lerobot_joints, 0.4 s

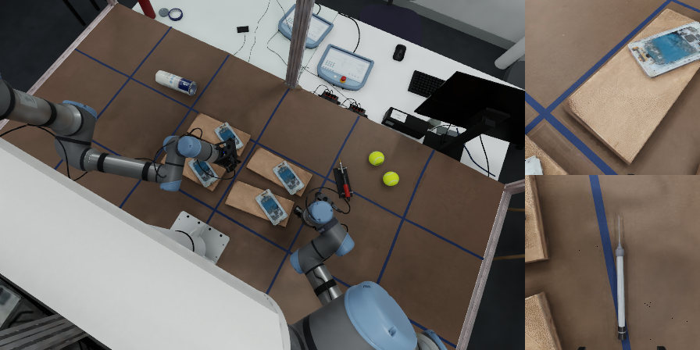R joints 35 -92 112 -69 114 75, 355 -398 64, 0 1 -100, -19 -98 -1, 62. L joints -24 -126 -89 -128 -93 -28, 445 -1 89, 33 -41 -85, -78 -63 0, 0. Camera 143 -292 1247, 25 13 -96, 48 -88 0
{"right_j1.pos": 35.4, "right_j2.pos": -92.3, "right_j3.pos": 112.3, "right_j4.pos": -69.3, "right_j5.pos": 113.6, "right_j6.pos": 75.4, "right_grip.pos": 71, "left_j1.pos": -23.8, "left_j2.pos": -126.0, "left_j3.pos": -89.5, "left_j4.pos": -128.1, "left_j5.pos": -92.7, "left_j6.pos": -27.6, "left_grip.pos": 0}

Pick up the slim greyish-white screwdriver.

{"right_j1.pos": 37.2, "right_j2.pos": -89.5, "right_j3.pos": 106.8, "right_j4.pos": -67.1, "right_j5.pos": 114.7, "right_j6.pos": 73.6, "right_grip.pos": 36, "left_j1.pos": -23.8, "left_j2.pos": -126.0, "left_j3.pos": -89.5, "left_j4.pos": -128.1, "left_j5.pos": -92.7, "left_j6.pos": -27.6, "left_grip.pos": 0}
